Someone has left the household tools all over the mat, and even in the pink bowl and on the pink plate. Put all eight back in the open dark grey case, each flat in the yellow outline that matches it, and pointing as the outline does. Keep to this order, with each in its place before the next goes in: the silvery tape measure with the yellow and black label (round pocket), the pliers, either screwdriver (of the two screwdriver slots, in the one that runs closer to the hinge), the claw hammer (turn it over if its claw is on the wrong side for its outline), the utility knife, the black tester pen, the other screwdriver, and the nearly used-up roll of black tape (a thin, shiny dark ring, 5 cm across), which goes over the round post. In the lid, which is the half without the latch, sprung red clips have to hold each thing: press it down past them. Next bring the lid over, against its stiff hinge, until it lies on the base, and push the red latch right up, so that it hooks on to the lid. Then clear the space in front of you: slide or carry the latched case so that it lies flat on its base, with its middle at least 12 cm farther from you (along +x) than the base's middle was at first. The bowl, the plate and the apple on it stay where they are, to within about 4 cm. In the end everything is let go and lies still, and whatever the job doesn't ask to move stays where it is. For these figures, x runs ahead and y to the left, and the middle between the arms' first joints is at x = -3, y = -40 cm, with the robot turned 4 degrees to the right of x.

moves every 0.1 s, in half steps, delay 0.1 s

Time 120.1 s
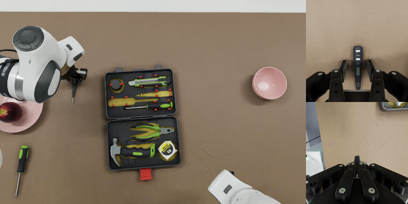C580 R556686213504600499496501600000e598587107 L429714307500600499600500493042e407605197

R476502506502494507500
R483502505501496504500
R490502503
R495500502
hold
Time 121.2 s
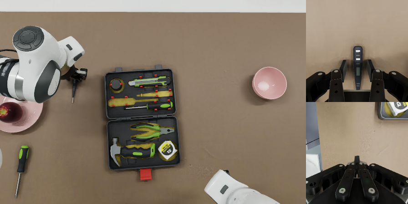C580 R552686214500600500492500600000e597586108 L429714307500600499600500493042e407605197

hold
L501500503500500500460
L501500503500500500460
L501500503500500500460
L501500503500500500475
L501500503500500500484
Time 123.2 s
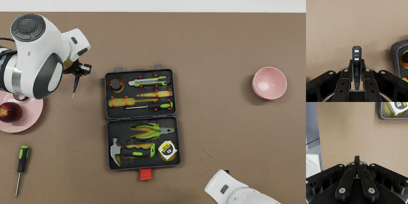C580 R552686214500600500492500600000e598586108 L439699308500600501597500478016e409603195

L668468452496588501490
L669472456497590503490
L666474464497592501490
L668476469497592501490
L668478471496592501490
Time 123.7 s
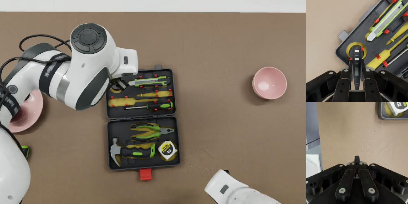C580 R552686214500600500492500600000e598586108 L476692298500600501566501425016e419605194

L669478473496592501490
L659482478496586501490
L646486482496578501490
L614510490496562499490
L585534494496546499490
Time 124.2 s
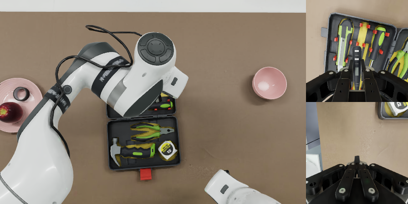C580 R552686214500600500492500600000e598586108 L503689293499600501523501403016e429613198

L547542500496530499490
L521540501496518499490
L508526503498510499490
L504514501499508497490
L504510499499506497490
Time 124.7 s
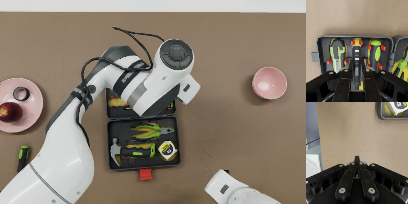C580 R552686214500600500492500600000e598586108 L511698293498600500510500400016e435622201

L504510499499506497490
L504514499501506498490
L504516499501506498490
L503518497501506498490
L502518494499506497490
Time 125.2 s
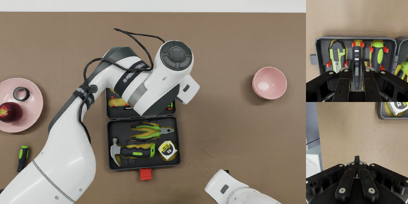C580 R552686214500600500492500600000e597586108 L511701293499600500509500400016e435623202

L500518494
L500518494
L498512493
L498506495
L496500494
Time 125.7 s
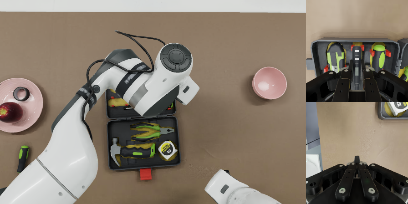C580 R552686214500600500492500600000e597586108 L512704293499600500509500400016e435624202

L495498496
L495496496
L495496496
L496496494
L496496492
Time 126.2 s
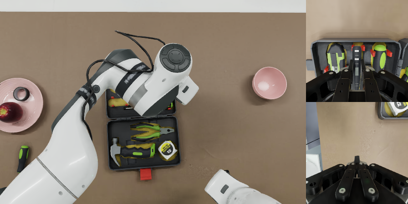C580 R552686214500600500492500600000e597586108 L512705294499600500508500400016e435624202

L499494491
L499492491
L500492494
L499496496
hold
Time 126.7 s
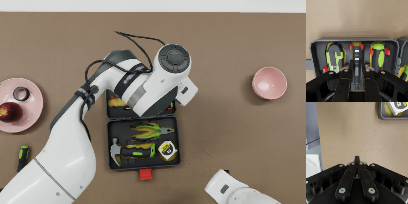C580 R552686214500600500492500600000e597586108 L511704293499600500507500400017e434623202

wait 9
L503502503
L505504504
L505504504
L505504504
L505504504
L505504504
L505506504
L505508504
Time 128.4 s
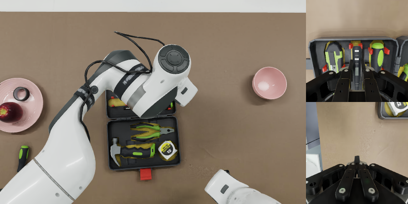C580 R552686214500600500492500600000e597586108 L511704292499600500507500400017e434622202

L505510504
L503510503
L504510501
L504508501
L502510501
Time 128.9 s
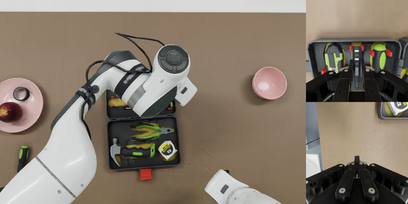C580 R552686214500600500492500600000e597586108 L511706293500600499507499400017e434624202

L502512501
L502518501
L500522500
L498526499
L498528499
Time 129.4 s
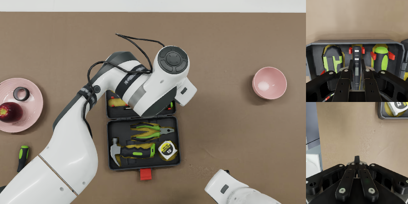C580 R552686214500600500492500600000e597586108 L512709293500600499507499400017e434625203

L496522499
L494518498
L494512498
L494512498
L494512498
L494512498
L494512498
L494512498
L494512498
L494510498
L494510498
L494512498
L494510498
L491510495
L489508494
L488508492
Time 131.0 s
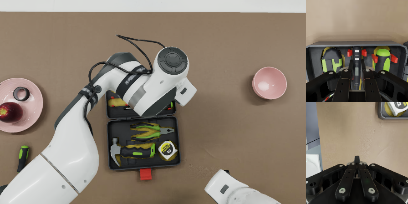C580 R552686214500600500492500600000e597586108 L512711293501600499507499400017e434625203

L484508490
L484508490
L484506490
L486508491
L488510492
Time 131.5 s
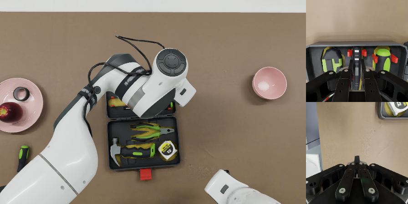C580 R552686214500600500492500600000e597586108 L512711293501600500506500400017e434624203

L489510494
L491510495
L491510495
L491510495
L491510495
L491510495
L491510495
L491510495
L491510495
L491510495
L491510495
L491510495
L491510495
L491510495
L491510495
L491506495
L489502494
L487500493
L486498493
L484498492
L481498493
L479498493
L477498492
L479498493
L481494493
L483498494
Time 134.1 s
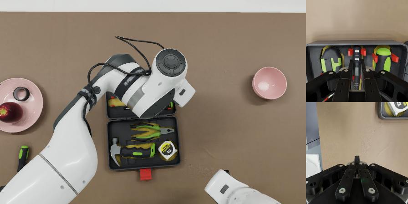C580 R552686214500600500492500600000e597586108 L512711293501600500507500400017e434624203

L485502495
L487504495
L489506496
L491506495
L493506495
L493506495
L493506495
L493506495
L493506495
L493506495
L493506495
L493506495
L493506495
L493506495
L493506495
L493506495
L493506495
L493506495
L491508495
L489512496
L487514495
L485516495
L485516495
L485516495
L489514496
L491510497
L492508497
L497506497
L497506497
L497506497
L497506497
L497506497
L497506497
L497506497
L497506497
L497506497
L497506497
L497506497
L497506497
L497506497
L497506497
L497502497
L497500497
L497500497499498504514
L497500497499498504509
L497500497499498504509
L496496499
L500490500
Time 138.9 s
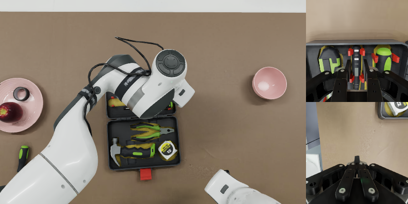C580 R552686214500600500492500600000e597586108 L511712293501600499507499400025e434624203

L500490500
L500490500
L500490500
L501490503
L501490503
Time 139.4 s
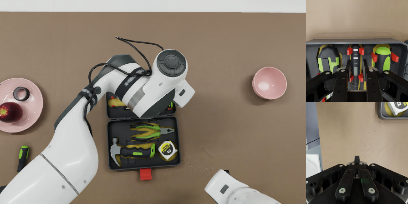C580 R552686214500600500492500600000e597586108 L511712292500600499507499400025e434624203

L503492503
L503494503
L503486503
L501480503
L499470502
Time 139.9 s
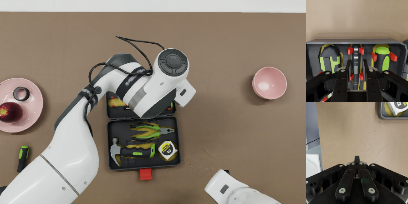C580 R552686214500600500492500600000e597586108 L511710293499600499508499400025e434624203

L500464500
L487442493501498498500
L476422485501494498500
L435430462500482500500
L396448442498470499500
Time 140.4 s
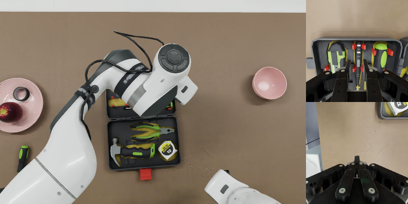C580 R552686214500600500492500600000e597586108 L510701294499600501511501401025e432619200

L353470418496460499508
L327486400498452495508
L311492386498448495511
L306494378497446497500
L305494373499446497507
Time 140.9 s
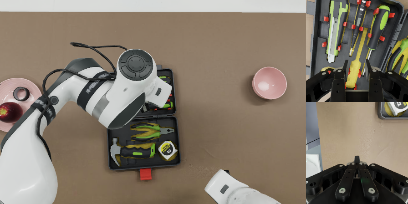C580 R552686214500600500492500600000e597586108 L484697284498600500538500408037e419601188

L311494375501446496500
L317496377503444497508
L318496378503444497500
L322498381504444495508
L325498383504444495500
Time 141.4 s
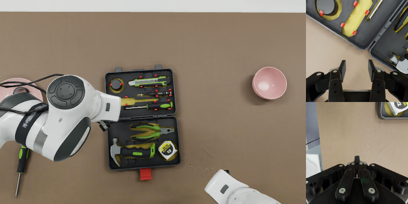C580 R552686214500600500492500600000e597586108 L454695270497600498564500424045e409586169

L327498385504444495505
L328498388504444495500
L330498388506444496500
L333500390506444494500
L337500391506444494500
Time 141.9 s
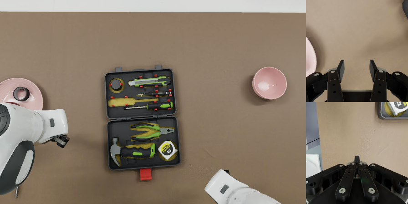C580 R552686214500600500492500600000e597586108 L417693252497600497588501453050e403581146

L341502392508444494500
L357508400508448496500
L374516406508452496500
L419538429506466496500
L456558450505480498500
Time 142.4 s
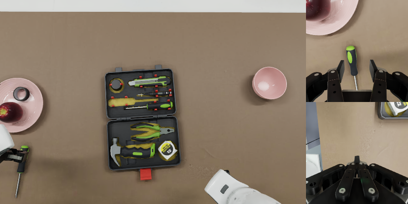C580 R552686214500600500492500600000e597586108 L390693238499600498598500482050e401580131

L485566469504490499500
L499566478504494499500
L502550484
L500536487
L500524487
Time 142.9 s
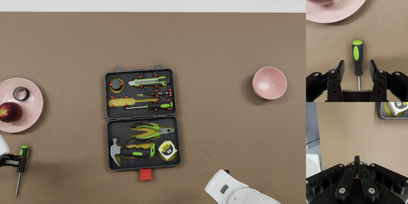C580 R552686214500600500492500600000e597586108 L388700236500600499599500485050e401581130

L500520489
L500518489
L500518487
L500516487
L501510490
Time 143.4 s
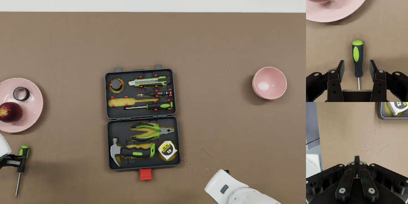C580 R552686214500600500492500600000e597586108 L388702235500600499599500485050e401581131

L502504494
L503498499
L503494499
L503494499
L503494499
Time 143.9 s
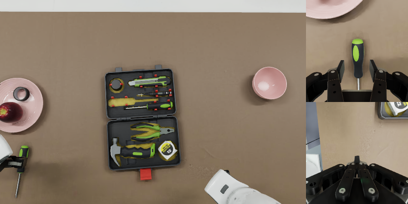C580 R552686214500600500492500600000e597586108 L388704234500600499599500486050e402581131

L501494498
L501494498
L501496498
hold
hold
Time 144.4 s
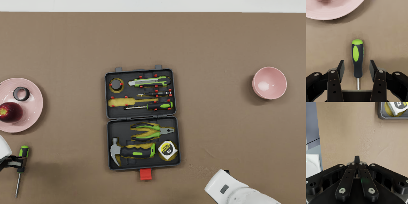C580 R552686214500600500492500600000e597586108 L388703235500600500599500486050e402581130

L499502496
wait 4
L500516500
L500534500498504499500
L500544500
L500550506
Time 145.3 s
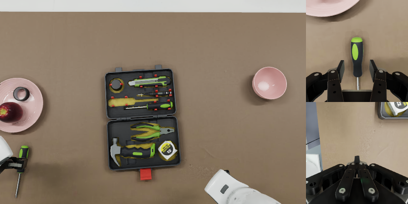C580 R552686214500600500492500600000e597586108 L388704233500600499599500486050e402581130

L500548511
L499546515
L498536516
L498528516
L499520515
